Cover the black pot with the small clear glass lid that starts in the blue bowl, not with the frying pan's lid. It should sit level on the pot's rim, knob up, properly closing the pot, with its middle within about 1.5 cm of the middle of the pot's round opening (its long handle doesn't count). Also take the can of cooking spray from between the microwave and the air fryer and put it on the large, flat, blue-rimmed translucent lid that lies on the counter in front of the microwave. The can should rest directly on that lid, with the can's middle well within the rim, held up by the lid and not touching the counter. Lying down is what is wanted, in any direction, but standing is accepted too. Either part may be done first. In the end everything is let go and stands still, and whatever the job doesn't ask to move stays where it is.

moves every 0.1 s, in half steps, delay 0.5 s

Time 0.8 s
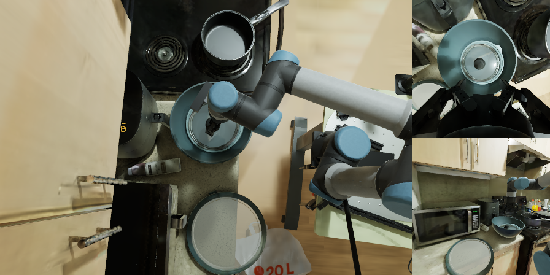C581 R505788306503600503550496586085

R503506498
R503504498
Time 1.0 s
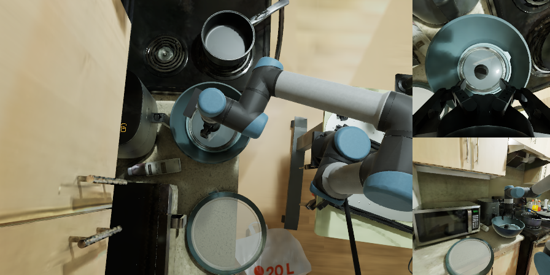C581 R501801306504600504542495591085

R503502498
hold
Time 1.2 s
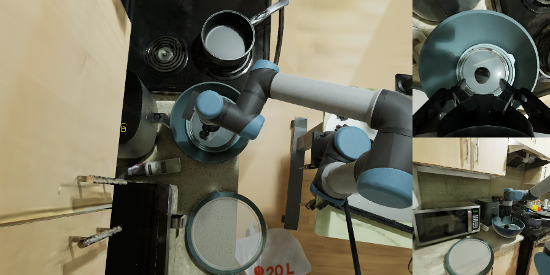C581 R500804306504600505540494591085

hold
hold
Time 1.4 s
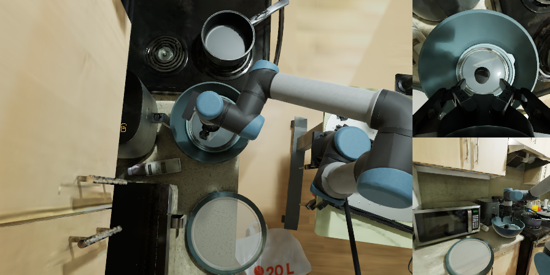C581 R500804306504600505540494591085

hold
R502510499504500500492
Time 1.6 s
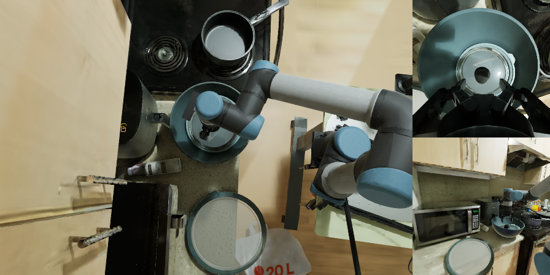C581 R500805306505600505540494591085

R501520497509498499492
R501530497509498499484
R502532499507500500491
R503522501504500500492
R501520502502500499494
R499522503500500500495
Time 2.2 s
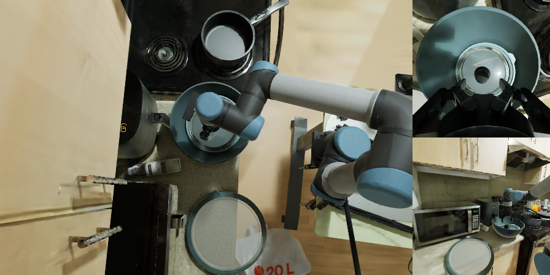C581 R500806306505600506540492591081

R499526503500500500492
R501522502
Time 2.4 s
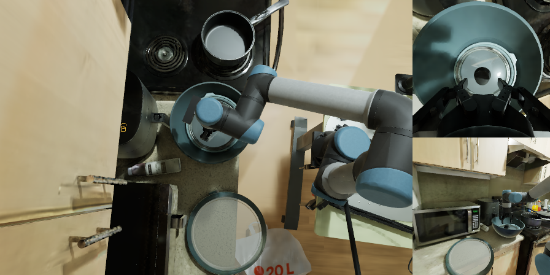C581 R500808306505599509539490591073

R501512502500500500487
R501506502500500500490
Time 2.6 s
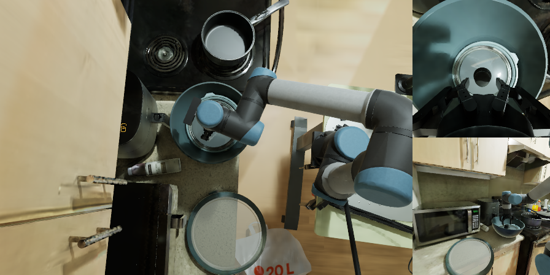C581 R501810306505599510539488591068

R499500503500500500460
R498500501500500500460
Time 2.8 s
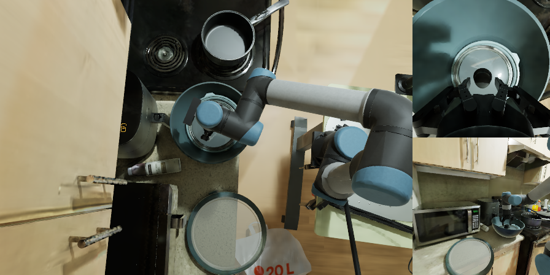C581 R501813306505599510539488591063

R498500501500500500460
R498500501500500500460
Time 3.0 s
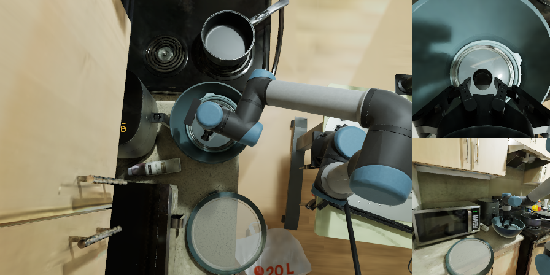C581 R501814306505599511539488591060

R499482503500500500460
R499462503500500500460
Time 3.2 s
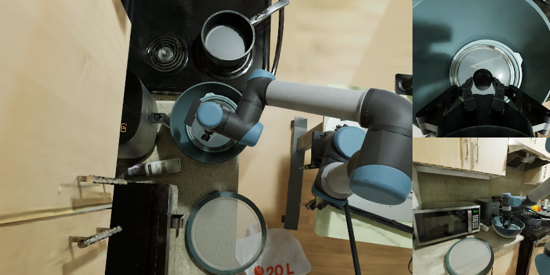C581 R501815306505599511539488591050

R500432504498500501490
R499412510
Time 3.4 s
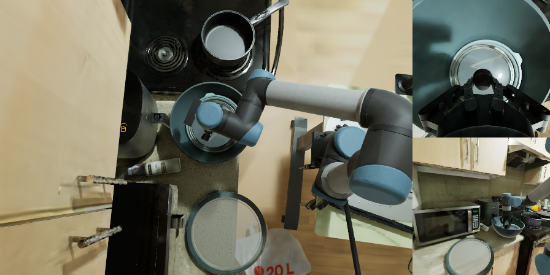C581 R501815306505599511539488591043

R500398523494500506490
R501396532491500505490
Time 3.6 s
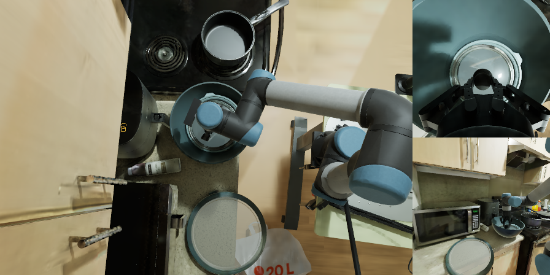C581 R501814306505599511539488591042

R503400543488500507490
R505404546488500507490
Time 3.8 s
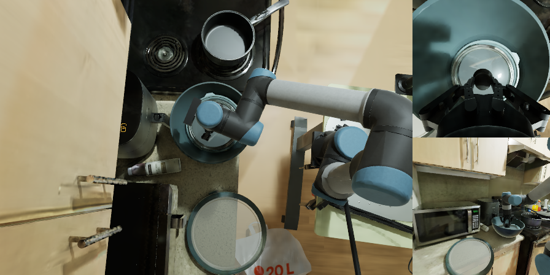C581 R501811306506599510539488591042

R506422543491502508490
R502436534493502507490
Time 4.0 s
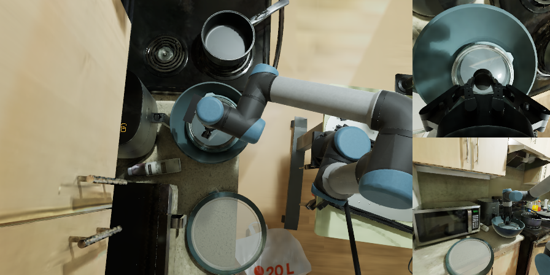C581 R501803307506599509539489591042

R500464519
R499480510
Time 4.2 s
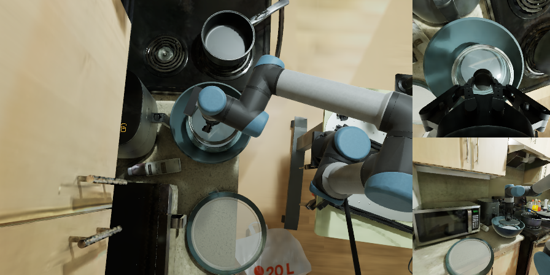C581 R502794310504600506539493592042

R499492503
R498492504
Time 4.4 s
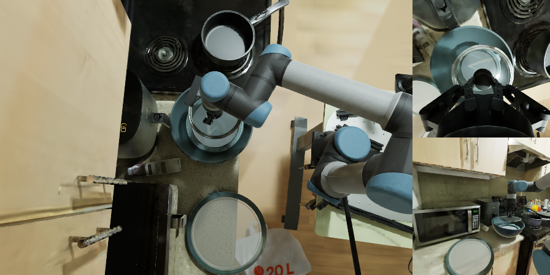C581 R503787314503600502539497592042

R498492504
R499494503
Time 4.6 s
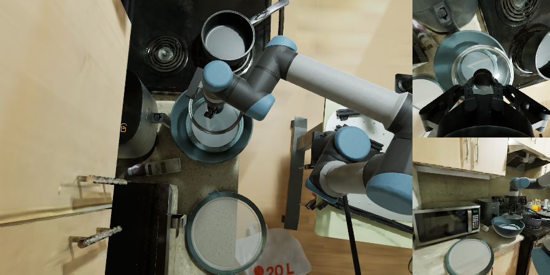C581 R503782316501600500540500592042

hold
hold
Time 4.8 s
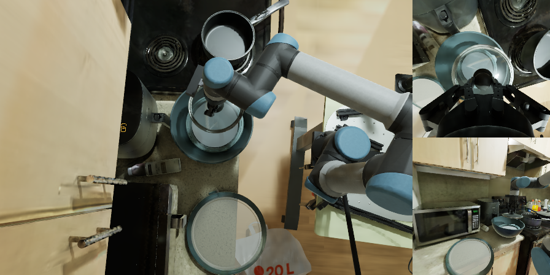C581 R503781317501600499540500592042

hold
hold
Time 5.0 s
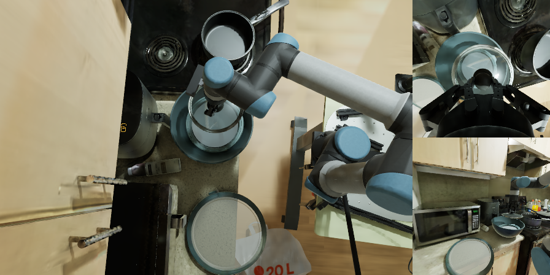C581 R503781317501600499540500592042

R497500518
R493500565499496503490
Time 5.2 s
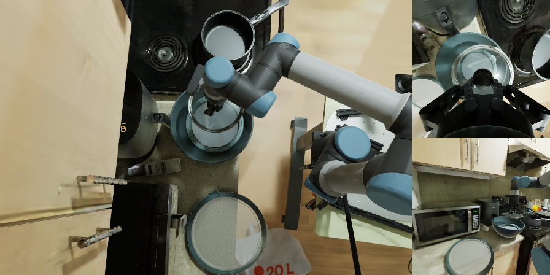C581 R503781317500600500540500592042

R497502631499494506490
R505506692500492507490
R526510728501492509490
R548512741504492510490
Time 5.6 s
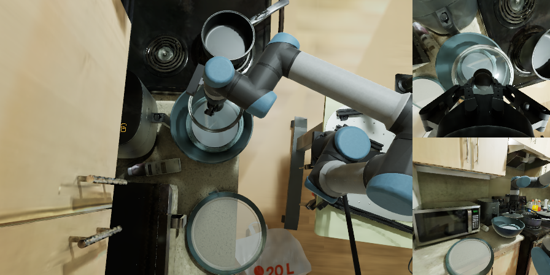C581 R503780317500600500540500592042

R564512726504492510490
R568512686504494507490
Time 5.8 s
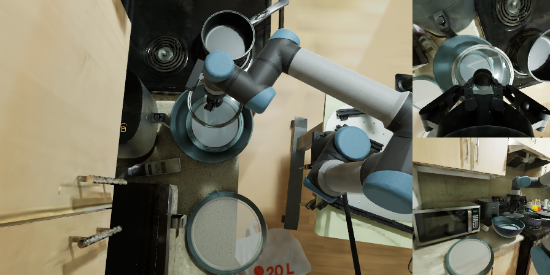C581 R502780324499600499539501592042

R551512621
R525508555
